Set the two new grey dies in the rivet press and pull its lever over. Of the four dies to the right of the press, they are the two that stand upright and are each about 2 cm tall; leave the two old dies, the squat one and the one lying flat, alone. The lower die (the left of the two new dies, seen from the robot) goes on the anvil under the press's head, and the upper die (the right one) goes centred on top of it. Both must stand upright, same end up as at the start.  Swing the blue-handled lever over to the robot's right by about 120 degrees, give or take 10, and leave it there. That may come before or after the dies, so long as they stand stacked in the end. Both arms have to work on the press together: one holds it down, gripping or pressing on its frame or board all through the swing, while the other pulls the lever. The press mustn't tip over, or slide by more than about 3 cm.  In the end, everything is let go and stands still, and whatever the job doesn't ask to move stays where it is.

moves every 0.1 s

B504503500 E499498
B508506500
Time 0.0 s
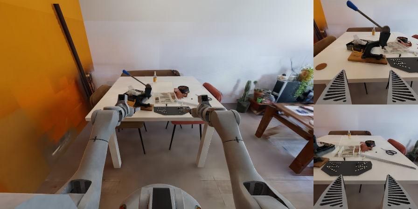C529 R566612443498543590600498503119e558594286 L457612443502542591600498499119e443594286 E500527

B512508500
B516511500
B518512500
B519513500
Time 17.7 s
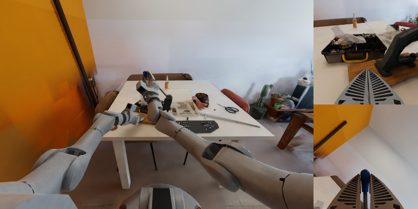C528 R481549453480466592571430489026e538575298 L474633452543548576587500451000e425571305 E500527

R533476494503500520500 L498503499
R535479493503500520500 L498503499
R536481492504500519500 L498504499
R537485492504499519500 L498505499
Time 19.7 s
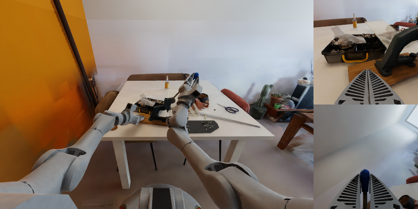C528 R559549441543461581576564491026e535579292 L474633452543548576587500451000e425571305 E500527

R528531495503500519500e498498501 L498504498
R524531497503500518500 L498505499
R522532497502500518500 L498505499
R516528497502500515500 L498505499
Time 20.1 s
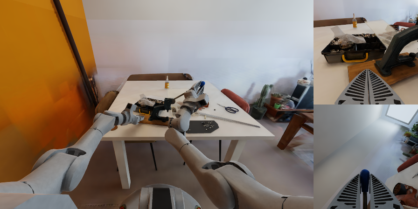C528 R570561439552470580557582494026e533578292 L475633452543548576587500451000e425571305 E500527

R511524497502500512500 L497505499
R507517498501500508500 L497504499
R504510499500500505500e503502500 L498504499
R501506500e505503500 L498504499
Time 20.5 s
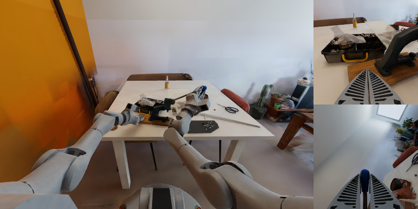C528 R572567438555474580548588496026e531577292 L474633452543548576587500451000e425571305 E500527

R500502501 L498505499
L498505499
L498505499
L498504499
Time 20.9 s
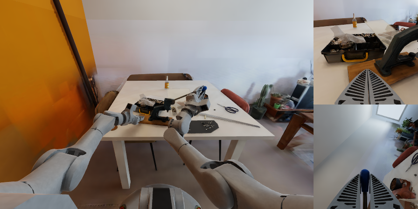C528 R573567439555475580547588496026e532577292 L474633452543548576587500451000e425571305 E500527

L498503499
L498504499
L498504499
R500500500500500500529 L498504499
R500500500500500500529 L498504499
R500501500500500500518 L498504499
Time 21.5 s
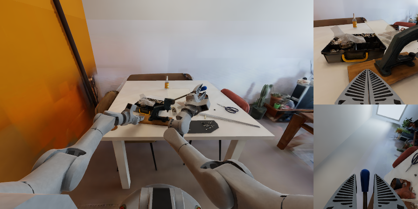C528 R572567439555475580547588496052e532577292 L474633452543548576587500451000e425571305 E500527

L498504499
L498504499
L498504499
L498504499
R494502491 L498504499
R488505482 L498504499
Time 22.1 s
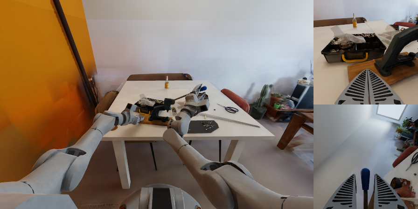C528 R571568438554475580547588496053e532578292 L474633452543548576587500451000e425571305 E500527

R488513472498499498495 L497498498
R490519468496498496495 L497493498
R498523477492495491492 L497484496
R504522486490492488492 L498477494
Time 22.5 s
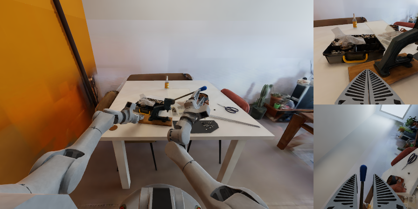C528 R567573428548476584554584493044e539589277 L474629451543549576587500451000e423572303 E500527

R510522489489491486492 L501483487502505498500
R510522489488491485492 L504492482503509496500
R510521490488491485492 L503498478505510496500
R510520490489491485500 L505498477505510496500
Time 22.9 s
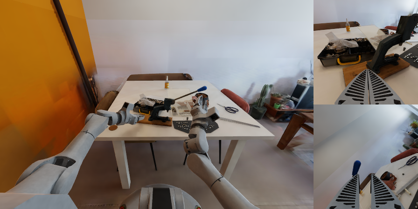C528 R569579425534481592568573489032e556597265 L476626444552545572582498442000e419574298 E500527

R513522491489492486500 L506500475505510496500
R513523492488492486500 L506499475505510496500
R512522493488491486500 L506500475505510496500
R512522493488491486500 L505501475505510496500
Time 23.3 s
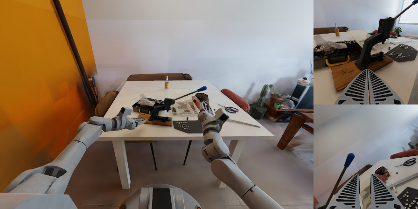C528 R574588422519493598583555488032e577597255 L480626432566536565571498429000e415577293 E500527

R511522494489491485500 L504500478504509496500
R510523494489491485500 L503500481504508497500
R511525495489491486500 L501499487503506498500
R512526496489491486500 L500499491502504498500
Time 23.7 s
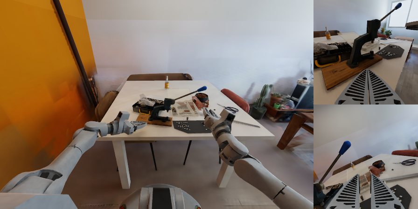C528 R578597420506506600593537493032e593591252 L482627425574532559563498422000e413577292 E500527

R513527498488491485500 L500497496
R512527499488491485500 L499496500
R512526500489491486500 L499496501
R513524502490491486500 L499496501
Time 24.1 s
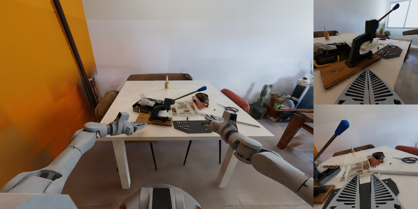C528 R582608420495522597598518501032e605583253 L482627424575531558562498422000e413577291 E500527

R514523504489491486500 L499496501
R512522505489491486500 L499496502
R510522508492493489500 L499496502
R509523512495496492500 L499497501
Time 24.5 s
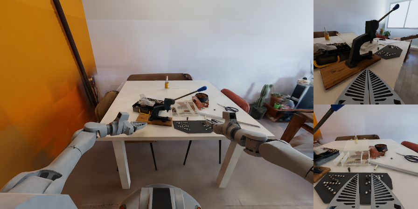C528 R586619422489536593599504510032e610578259 L482627424575531559562498421000e413577291 E500527

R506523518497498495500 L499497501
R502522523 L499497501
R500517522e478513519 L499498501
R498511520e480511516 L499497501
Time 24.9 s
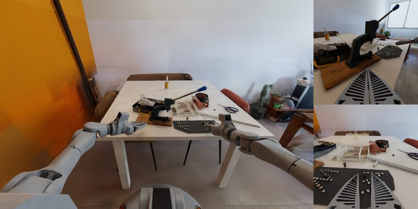C528 R587628429489539592599501511032e605581266 L482627424575531559562498421000e413577291 E500527

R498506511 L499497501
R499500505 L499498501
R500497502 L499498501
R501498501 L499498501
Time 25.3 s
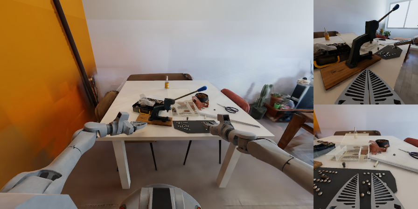C528 R586629431489538592599501511032e602582268 L482627424575531559562499421000e413577291 E500527

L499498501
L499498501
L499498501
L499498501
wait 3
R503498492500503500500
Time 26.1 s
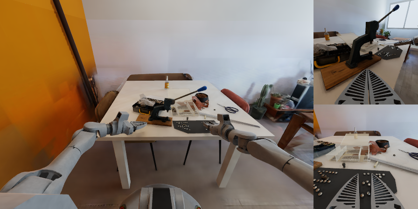C528 R587628431490538592599501511032e603582267 L482627424575530559562498422000e413576291 E500527

R506495484501506500500
R508499474500507500500
R510503469499507500500
R508507474499504500500
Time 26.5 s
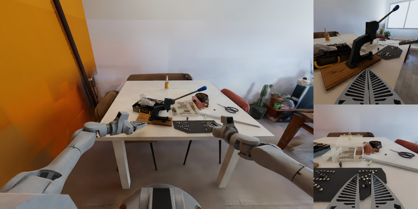C528 R590626422499537593600500502032e605582259 L482626424575530559562498422000e413576292 E500527

R506511480
R504508489
R501504495
hold
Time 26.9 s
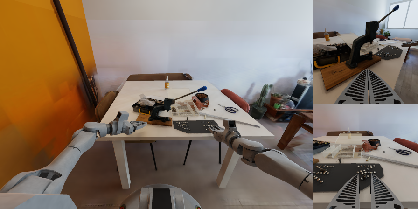C528 R592629418499537593600499501032e606582255 L482626424575530559562499422000e413576292 E500527

hold
hold
hold
hold
hold
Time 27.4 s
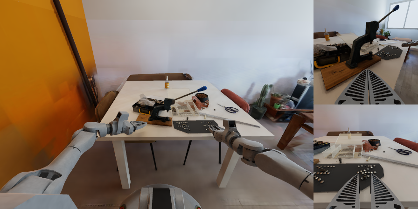C528 R592629418499537593600500501032e606582256 L482626424575530559562499422000e413576292 E500527

hold
R500505506500500501495
R500509512500500501495
R499511516500500500493
R499508517
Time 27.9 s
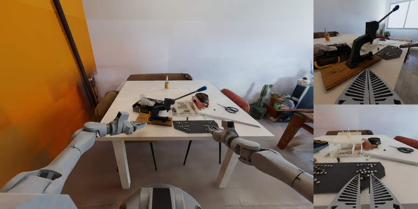C528 R592632421499538593600501501025e604583258 L482626424575530559562499421000e413576292 E500527

R499506515
R499504512
R499504510
R498504510
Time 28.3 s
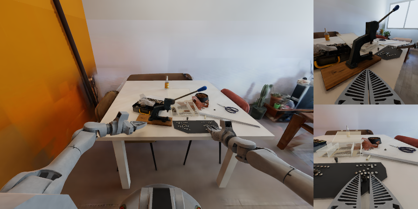C528 R592635425499538593600501501022e601585262 L482626424575530559562499422000e413576292 E500527

R498502507
R498499504
R499500501500500500495
R499501501500500500495
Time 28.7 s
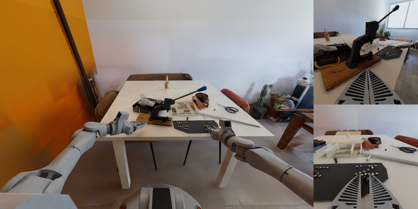C528 R592635427499537593600501500020e600585264 L482626424575530559562499422000e413576292 E500527

R499501501500500499492
R499500501500500499492
R499500501500500499493
R499500501500499499495
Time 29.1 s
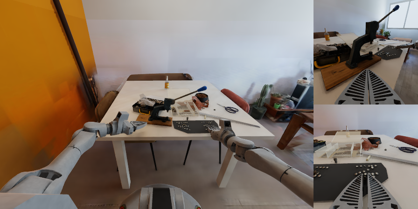C528 R592635427499537593600501500011e600585264 L482626424575530559562499422000e413576292 E500527

R499500500500499500495
R499501500500499500495
R500490499500500499506
R501480498
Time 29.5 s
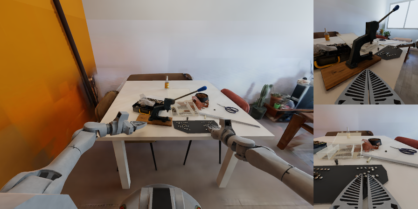C528 R592631427499537593600501501010e600585264 L482626424575530559562499422000e413576292 E500527

R491482505
R482489512498499500500
R471493521
R467496527500498500500
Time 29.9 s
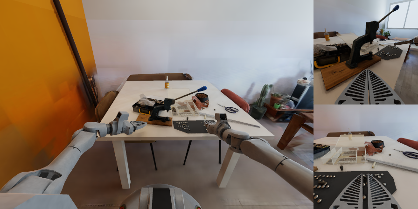C528 R586627431498538593600502501010e599584268 L482626424575530559562499421000e413576292 E500527

R466499529
R467497530500498499500
R466497529
R466497530500498500500e468500529
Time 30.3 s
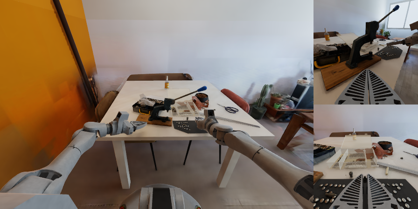C528 R571627444496538593600501504010e589585280 L482626424575530559562499421000e413576292 E500527

R467498528
R467499526500498500500
R475500520
R485498515
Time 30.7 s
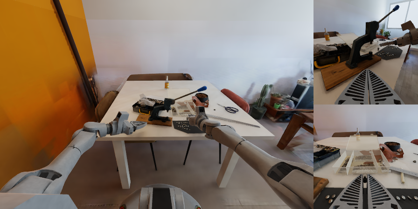C528 R562628452494538592600501505010e579584289 L482626424575530559562499421000e413576292 E500527

R491501511
R493503509
R496501506
R497499503
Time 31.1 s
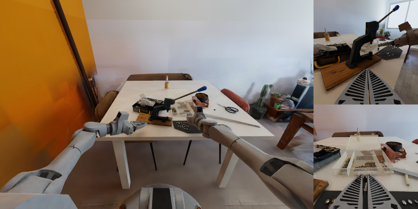C528 R560629455494538592600502505010e576583292 L482626424575530559562499421000e413576291 E500527

R498499501
R498499501
hold
hold
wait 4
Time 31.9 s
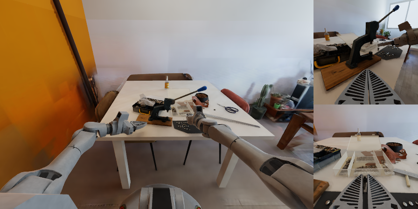C528 R560628455494537593600501506010e575583292 L482626424575530559562499421000e413576292 E500527

hold
R498504500
R497506499
R497505500
R499505500
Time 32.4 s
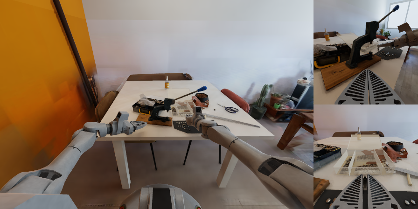C528 R559630455494538592600501506010e575583292 L482626424575530559562499421000e413576292 E500527

R500503500
hold
R500500500500500500519
R500500500500500500519
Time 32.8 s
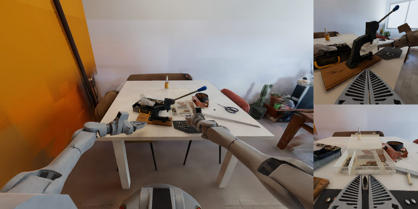C528 R559631455494538593600501506021e574583292 L482626424575530559562499421000e413576291 E500527

R500500500500500500512
hold
hold
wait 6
R500505501
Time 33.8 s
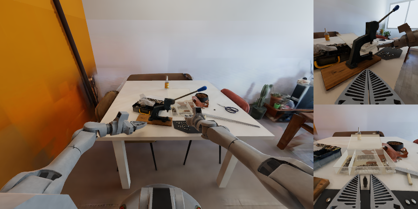C528 R559631455494537593600501506027e574583292 L482626424575530559562499421000e413576291 E500527

R500508502
R500509502
R500508502
R500505502
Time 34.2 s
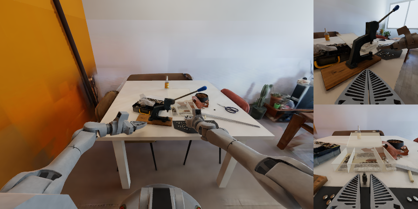C528 R559634456494538592600501506027e573583293 L482626424575530559562499421000e413576291 E500527

hold
R499499501500500499472
R499499500500500499472
R500500500500500500488
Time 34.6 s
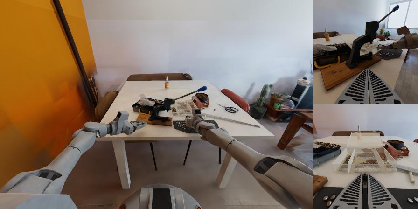C528 R559634456494537593600500506012e572583293 L482626424575530559562499421000e413576291 E500527

R501502500499500500488
R501502500499500500488
R501494499
R501486498
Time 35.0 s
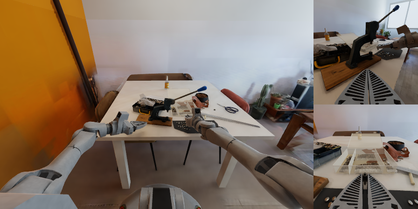C528 R558631456494537593600500507012e573583293 L482626424575530559562499421000e413576291 E500527

R500479494
R497478491
R484484483
R473491477
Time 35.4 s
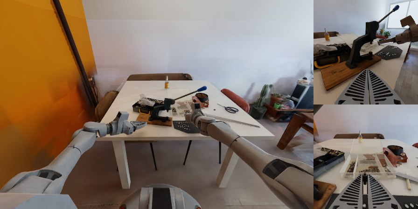C528 R554622452495537593600500506012e577584290 L482626424575530559562499421000e413576291 E500527

R465497472499501500490
R462498471
R458500470498501501490
R458500470e481513483
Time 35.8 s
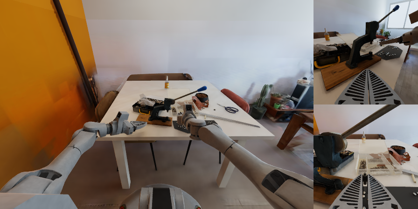C528 R541619443497537593600499504012e575588284 L482626424575530559562499421000e413576291 E500527

R458500471e479512484
R460500472499501500490
R465502485
R468504498
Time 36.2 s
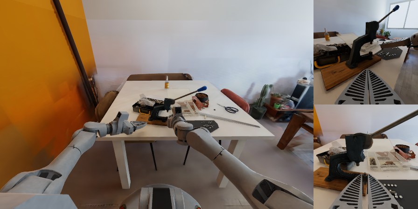C528 R524618434497538593600500503012e566591280 L482626424575530559562499421000e413576291 E500527

R481505511
R488503518
R494502519
R496501517
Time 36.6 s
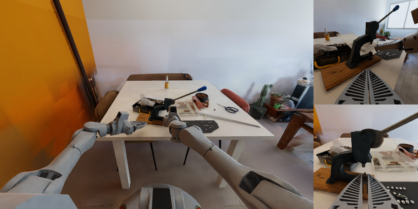C528 R520621440497538592600500503012e560589285 L482626424575530559562499421000e413576291 E500527

R498500511
R499498504
hold
hold
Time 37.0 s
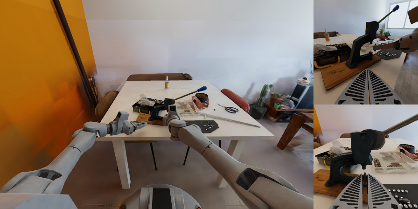C528 R519620441497538592600500503012e559588286 L482626424575530559562499421000e413576291 E500527

hold
hold
R499502503
R498503505
R497503506
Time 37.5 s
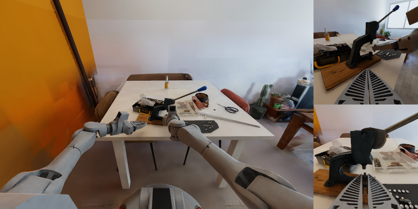C528 R519621442497538592600500503012e558588287 L482626424575530559562499421000e413576291 E500527

R497502506
R498502507
R499502507
R499501506
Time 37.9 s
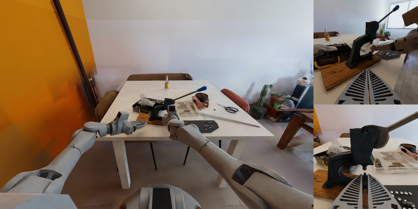C528 R519622445497538592600500503012e557587288 L482626424575530559562499421000e413576291 E500527

R499500506
R499500507
R499500507
R499500505
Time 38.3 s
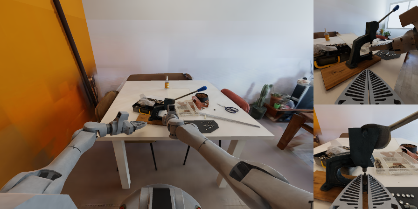C528 R519623447497538592600500503012e556586290 L482626424575530559562499421000e413576291 E500527

R499501503
R499501502
hold
hold
